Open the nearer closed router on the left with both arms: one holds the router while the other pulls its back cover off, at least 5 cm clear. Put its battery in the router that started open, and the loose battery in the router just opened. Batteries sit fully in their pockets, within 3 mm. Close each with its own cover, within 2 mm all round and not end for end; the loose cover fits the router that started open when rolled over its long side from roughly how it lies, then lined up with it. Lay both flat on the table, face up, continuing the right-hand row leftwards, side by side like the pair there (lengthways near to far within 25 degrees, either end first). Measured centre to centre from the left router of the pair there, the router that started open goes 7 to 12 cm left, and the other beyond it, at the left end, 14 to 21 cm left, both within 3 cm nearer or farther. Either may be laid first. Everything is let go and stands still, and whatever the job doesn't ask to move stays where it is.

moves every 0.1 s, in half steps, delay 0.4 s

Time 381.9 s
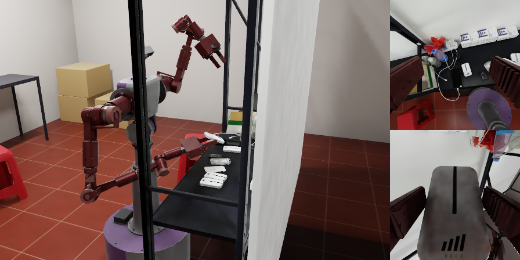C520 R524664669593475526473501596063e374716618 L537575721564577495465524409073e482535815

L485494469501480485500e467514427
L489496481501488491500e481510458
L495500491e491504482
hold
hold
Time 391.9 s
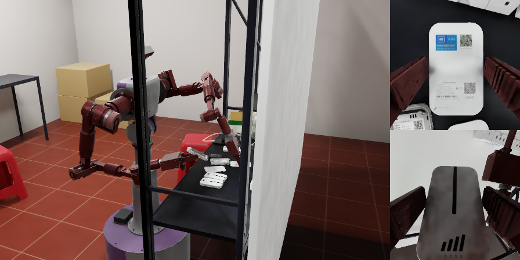C520 R503664617597476500505521598063e358706668 L560696659541591496491500400062e519605749

L497542499e497524491
L498522501e498514494
L500504500
hold
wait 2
L500500500503500501514
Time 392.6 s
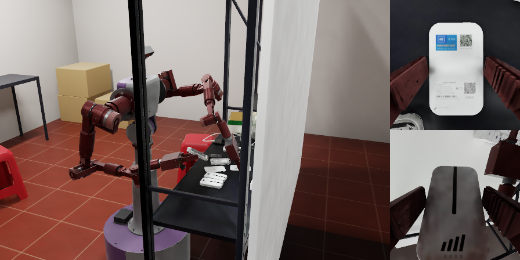C520 R503664617597476500505521598063e358706668 L560702659541591496491500400062e519607749

L500500500501500502509
hold
hold
hold
hold
hold
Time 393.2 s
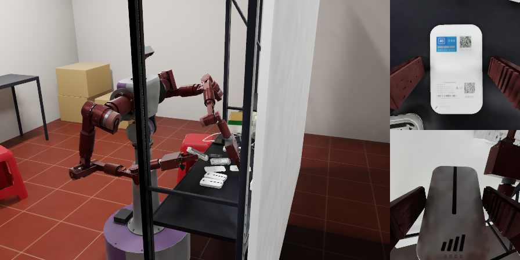C520 R503664617597476500505521598063e358706668 L560701659540591496491500400071e519607748

L500482500
L500464500
L500454500499500498494
L502450499499500498494
L502470499500500500489e501498504
L500492500500500500489e503508501
L500500500500500500495
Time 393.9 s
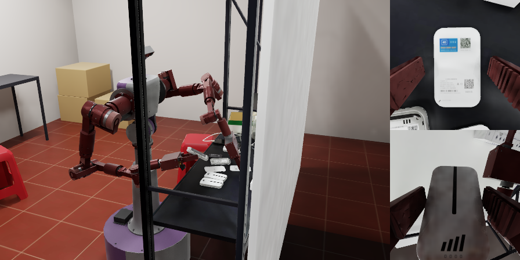C520 R503664617597476500505521598063e358706668 L560695659541591496491500400067e519605749

hold
hold
hold
L486480507499492504500e499488503
L448426521496474518500e496458512
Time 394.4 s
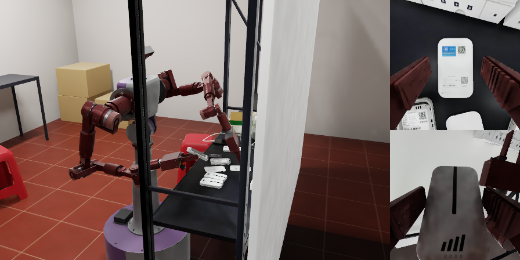C520 R503664617597476500505521598063e358706668 L560691658541591496491500400055e519601751

L402368535494458530500e494426524
L371336544495454534500e488412532
L370346546499464532500e485420531
L410394534501482521500e488446521
L465456515500494506500e494478508
L494492502
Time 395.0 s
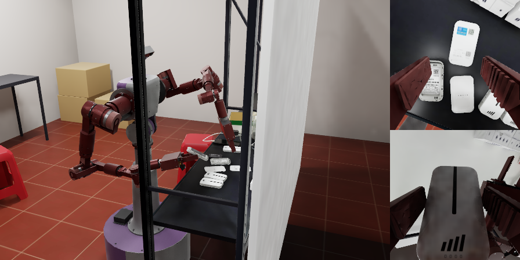C520 R503664617597476500505521598063e358706668 L541668666522597502519498402055e518593754

hold
hold
hold
R516506526504494499490e508500506
R553516596515482499490e527500527
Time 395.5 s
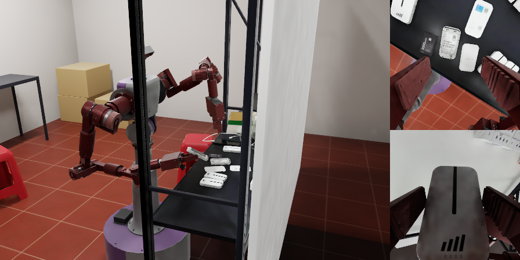C520 R503665617597476500505521598063e360706671 L529654670513599504527500404055e517583758

R589516676525468499490e547498547
R597496729527460499490e556494554
R578476729521460499490e550492550
R545476656512474498490e535494532
R516488562504490499490e513498512
R502496512
R500500500
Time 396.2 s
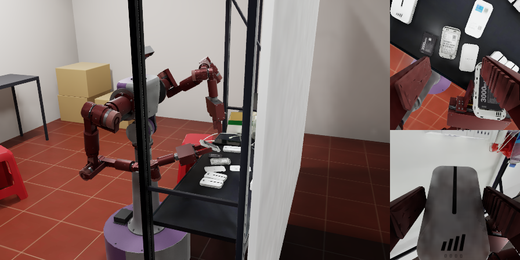C520 R523665666593474525475502597063e367705678 L529654670513599504527500404055e517583758

hold
hold
L494510502e502504499
L486532507503498501500e507508502
L484536510e506510500
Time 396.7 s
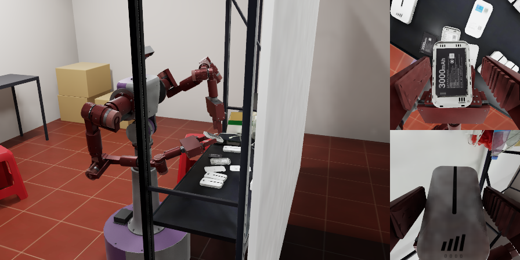C520 R524664671593474527472501596063e370705681 L529654670513599504527500404055e517583758

L491518505e504504501
hold
hold
hold
hold
hold
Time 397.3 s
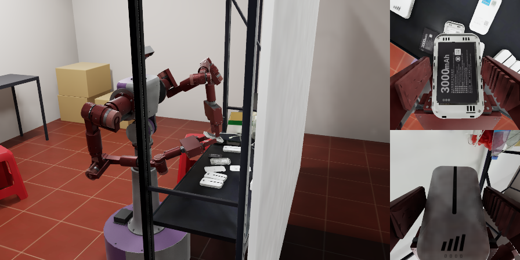C520 R524664671593474527472501596063e370705681 L526660672513599505528501404055e518585758

L500502500
L498504501
L497504499
L499504498
L499504498
L498506501
L498504501
L498504501
L497506499
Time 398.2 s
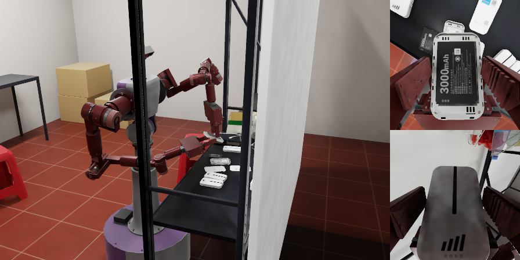C520 R524664671593474527472501596063e370705681 L526660671512599505528501404055e518585758

L497506499
L497504499
hold
L500504500
L498506501
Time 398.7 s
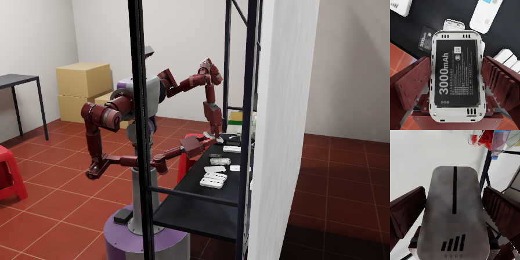C520 R524664671593474527472501596063e370705681 L526661671513599505528501404055e518585758

L497506499
L497506499
L500500500
L500500500
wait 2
L498502501500500500495
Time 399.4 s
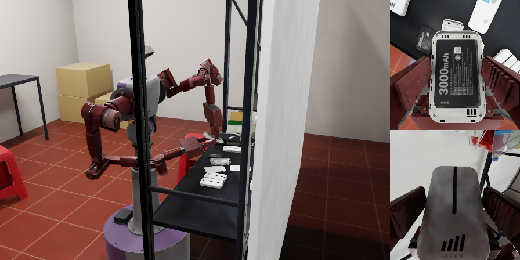C520 R524665670593474527473501596063e370705680 L526662671513599504529500404055e518585758

L500502500500500500495
L500502500500500500495
L498500501500500500495
L498500501500500500495
L498502501500500500495
L500502500500500500495
L498500501501500502495
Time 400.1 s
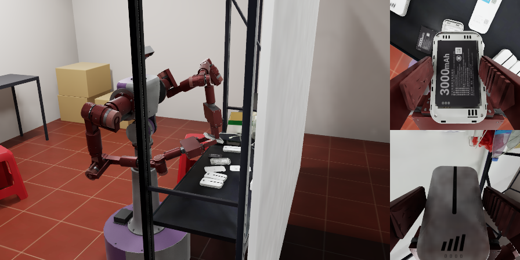C520 R524665670593474527473501596063e370705680 L526662671513599504528500404049e518585758

L501496502501500502507
L504492501
L510478503
L512468504
L514468503
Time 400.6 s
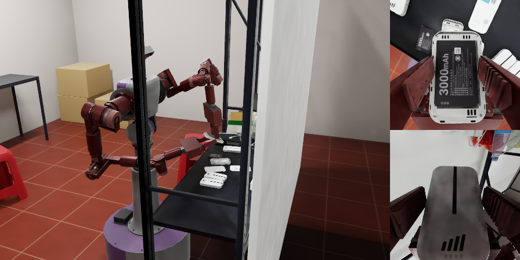C520 R524664670593474527473501596063e370705680 L526662671513599504528500404048e518585758

L512472504
L507484502
L502496499
hold
hold
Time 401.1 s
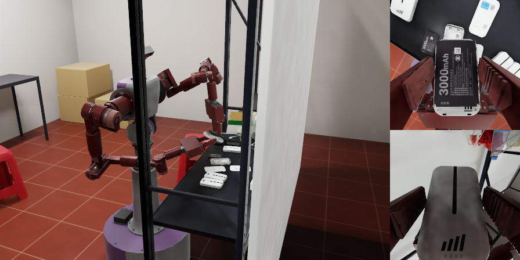C520 R524664671593474527472501596063e370705680 L529656672512599505529502404048e518584758

R491506463498506501490e494502494
R468518375490522501490e477506476
R434522292481536500490e457508456
R406512266475540501490e444506446
R403492301473536501490e448502451
R433486377479524501490e464500466
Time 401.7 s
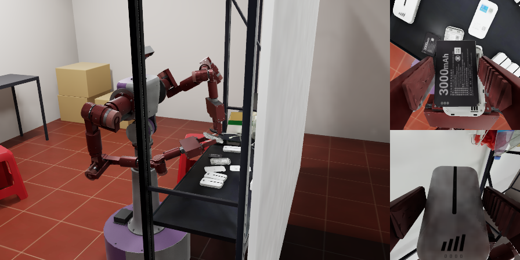C520 R521665659594474521479504598063e367705678 L529656672512599505529501404048e518583758

R473494454492508501490e484500485
R495498491
hold
hold
hold
